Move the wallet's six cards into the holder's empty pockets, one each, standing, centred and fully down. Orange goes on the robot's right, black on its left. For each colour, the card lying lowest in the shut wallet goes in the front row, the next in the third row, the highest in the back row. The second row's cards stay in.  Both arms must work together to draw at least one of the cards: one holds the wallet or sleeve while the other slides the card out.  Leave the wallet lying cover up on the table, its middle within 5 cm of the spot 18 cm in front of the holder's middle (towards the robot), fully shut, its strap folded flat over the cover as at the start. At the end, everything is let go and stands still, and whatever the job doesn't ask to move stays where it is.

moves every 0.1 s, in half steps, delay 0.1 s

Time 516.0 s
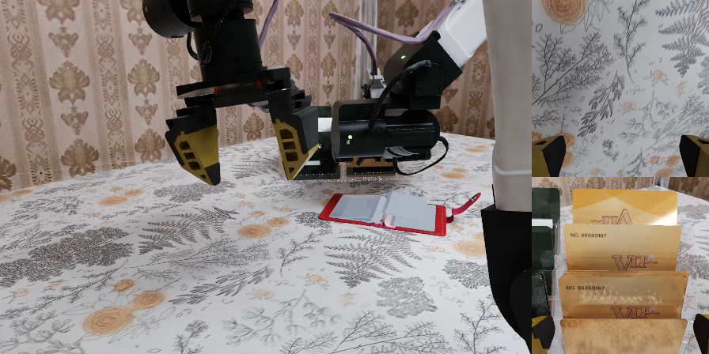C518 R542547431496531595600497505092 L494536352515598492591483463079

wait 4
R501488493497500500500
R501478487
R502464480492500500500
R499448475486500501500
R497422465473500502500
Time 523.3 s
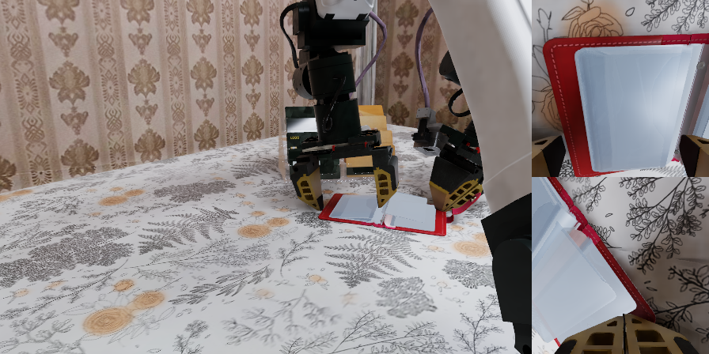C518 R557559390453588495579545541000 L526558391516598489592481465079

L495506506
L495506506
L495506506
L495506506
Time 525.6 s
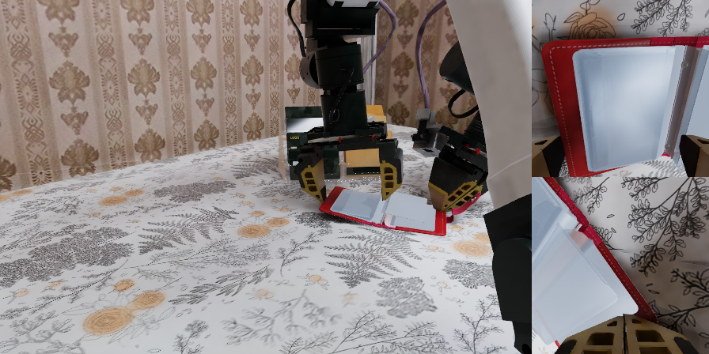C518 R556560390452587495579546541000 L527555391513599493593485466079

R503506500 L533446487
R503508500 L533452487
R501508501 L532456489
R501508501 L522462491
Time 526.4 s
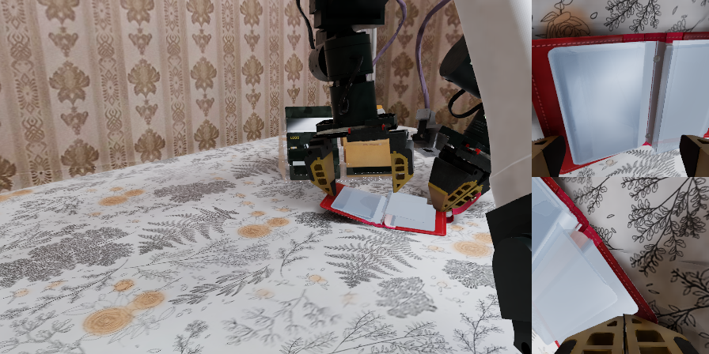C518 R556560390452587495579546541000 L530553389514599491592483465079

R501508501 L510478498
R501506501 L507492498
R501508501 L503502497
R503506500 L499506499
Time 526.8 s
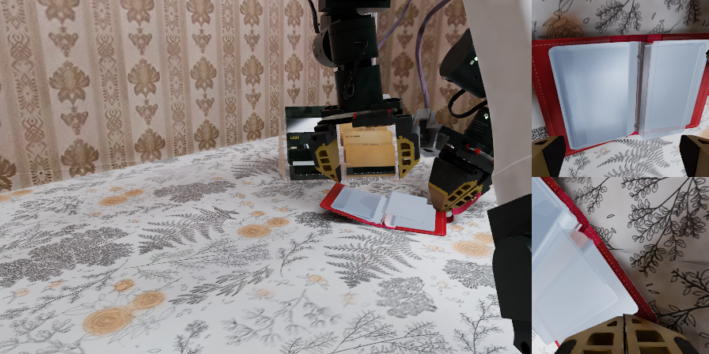C518 R556560390452587495579546541000 L532548389515599492592483464079

R503508500 L499506501
R503508500 L499506501
R503508500 L499506501
R503508500 L499506501
R501508501 L499506501
R501508501 L499506501
R501508501 L499506501
R503508500 L499506501
R503508500 L499504501
R503506500 L499504501
R501508501 L499504501
R501508501 L499504501
R501508501 L499504501
R503506500 L499504501
R503506500 L478504509495500487500
R503508500 L455504519491500475500
R501508501 L455518516488500472500
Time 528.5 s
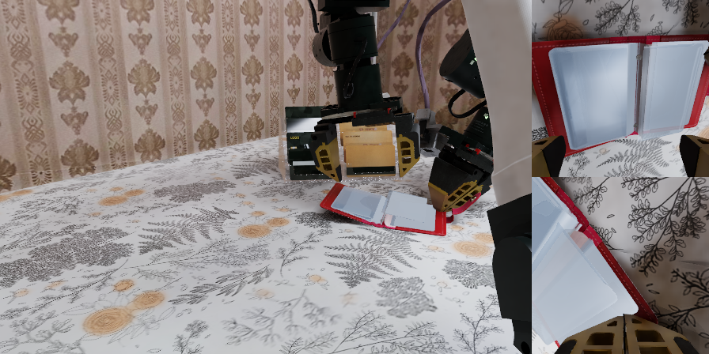C518 R556560390452587495579546541000 L531547391517598493592481464079

R501508501 L464536494483502474500
R503508500 L495548473481506479500
R503508500 L513552477485508484500
R503508500 L516536482490508488500
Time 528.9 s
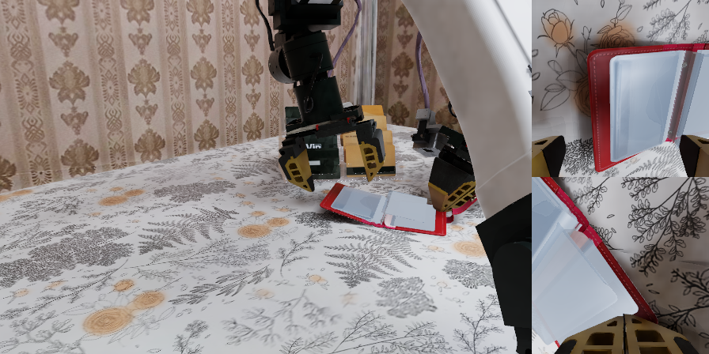C518 R556560390452587495579546541000 L523552394527596490590472468079

R501508501 L512524484493506490500
R501506501 L521518481493504493500
R501508501 L527518476494504495500
R503506500 L533514473494504495500
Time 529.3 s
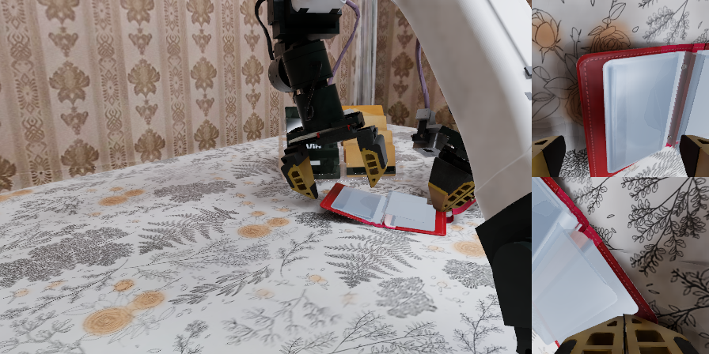C518 R556560390452587495579546541000 L525554393529595488589469467079

R503508500 L535500480496502496500
R503508500 L531480490
R501508501 L529468492
R501508501 L528462488504500501500
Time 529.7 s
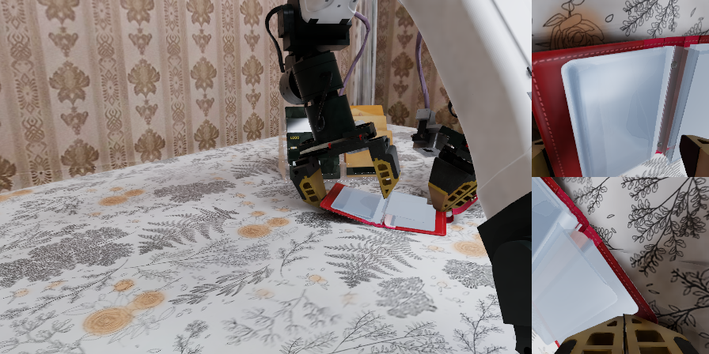C518 R556560390452587495579546541000 L528557391530594484588467467079

R501508501 L532458486507500504500
R503506500 L531462485506500503500
R503508500 L526472486
R503508500 L519484488
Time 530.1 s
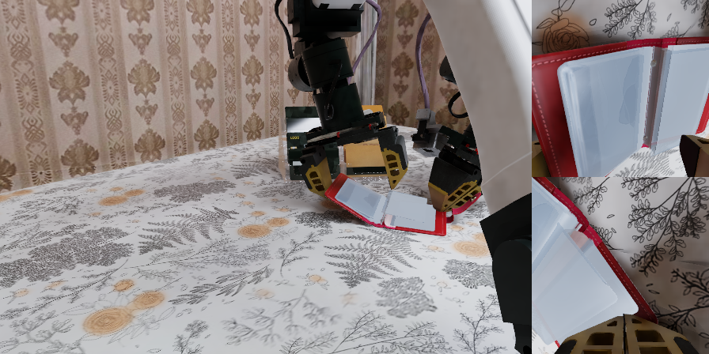C518 R556560390452587495579546541000 L530553390527595487589470466079

R503508500 L514490488
R503508500 L512490487
R501506501 L511490488
R501508501 L510490490
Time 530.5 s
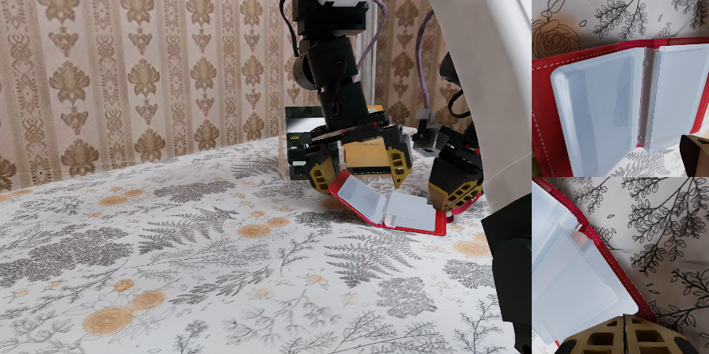C518 R556560390452587495579546541000 L532553390527595486589470466079

R501508501 L506486497
R503508500 L504488498
R503508500 L500494500
R503508500
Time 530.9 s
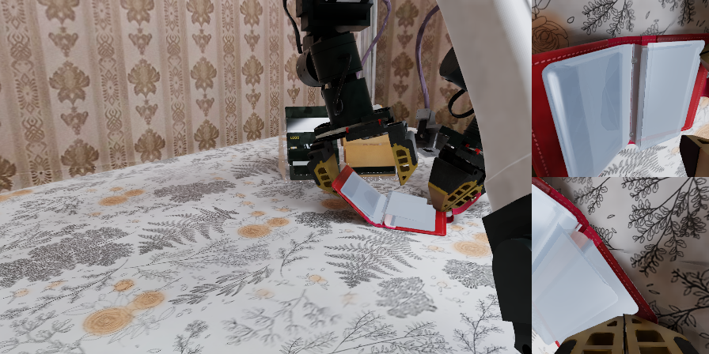C518 R556560390452587495579546541000 L533551389528595487589469466079

R503508503
R503508503
R504480501
R503454500
R519430518501506499500 L510490490502500507500
R532406536503510497500 L521478481503500511500
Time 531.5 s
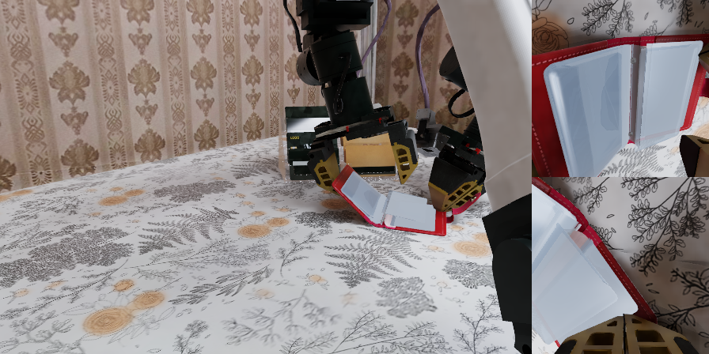C518 R557559390453588495579545541000 L533551389528595487589469466079

R553392566506518500500 L530464476505502513500
R573394592510524498500 L529456483508502512500
R592406604513528495500 L526466483506500511500
R606418606514526491500 L525478476502498510500
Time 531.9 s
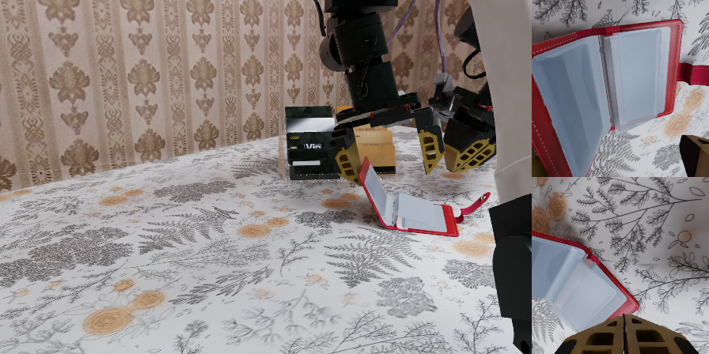C518 R562548398452588500582545534000 L539546385527596488589470465079

R616428602514522485500 L527492474500498508500
R621434602514520483500 L533500476500498508500
R621432596514518483500 L536508482503498508500
R614420595514518485500 L539514487506498508500
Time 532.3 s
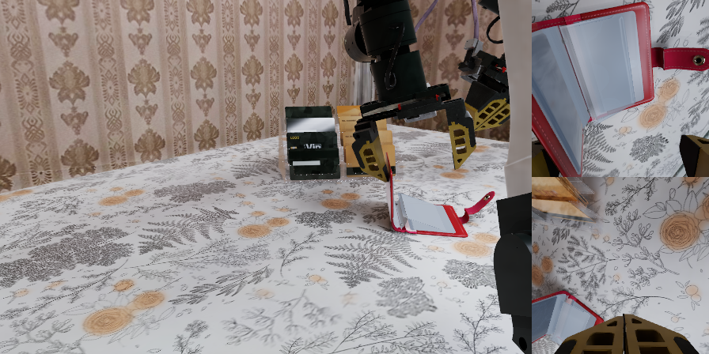C518 R577536417454588513588543520000 L545543379526596486589471465079

R605410592514516491500 L537524493507498510500
R602408590514514491500 L534530499509498511500
R573432551508502494500 L530538503509496514500
R539456511504492496500 L524540506512496517500
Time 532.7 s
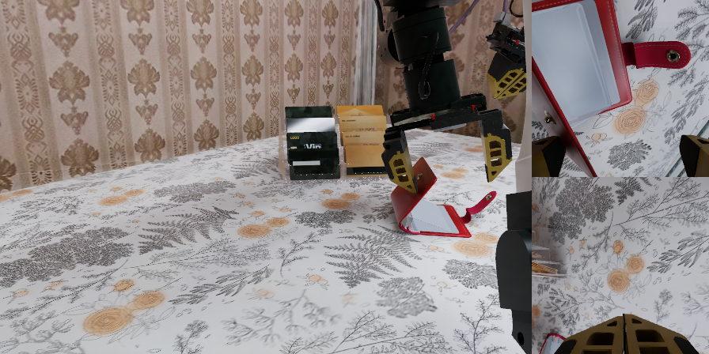C518 R593527436463589527593537505000 L553545374525596486589472465079

R514472483501484499500 L515540511513496518500
R503472479501486501500 L506536517515496519500
R501470484503488503500 L498530523515496516500
R499468486503490506500 L494528524513496515500
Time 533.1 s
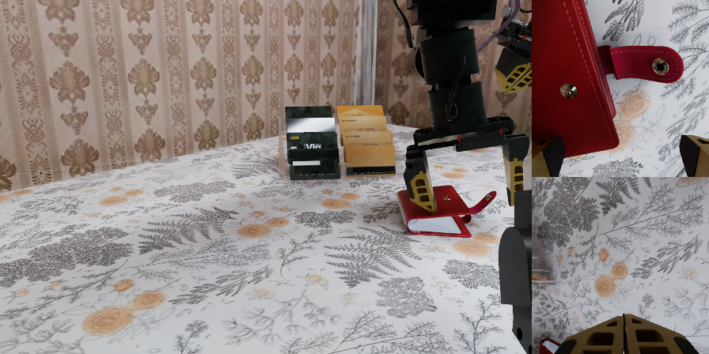C518 R599525439467591527594533505000 L558552371520597486590476465079

R498470490503492506500 L490520526513498512500
R497480494503496506500 L488514524512498511500
R497492497 L487512523510500510500
L488512522510500510500
